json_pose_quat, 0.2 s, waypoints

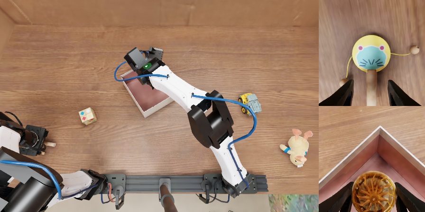R 462 45 62, 53 -12 -84, -22 -97 0, 51. L 154 492 37, 2 16 -99, 99 -17 -1, 42. Camera 63 35 791, 31 -2 -95, 0 -100 2
{"right": {"position": [0.462, 0.045, 0.062], "rotation": [0.033, 0.952, -0.107, 0.283], "gripper": 0.051}, "left": {"position": [0.154, 0.492, 0.037], "rotation": [0.056, -0.761, -0.644, -0.060], "gripper": 0.042}}

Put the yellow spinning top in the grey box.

{"right": {"position": [0.458, 0.041, 0.043], "rotation": [0.045, 0.954, -0.102, 0.278], "gripper": 0.034}, "left": {"position": [0.153, 0.492, 0.027], "rotation": [0.053, -0.770, -0.633, -0.060]}}
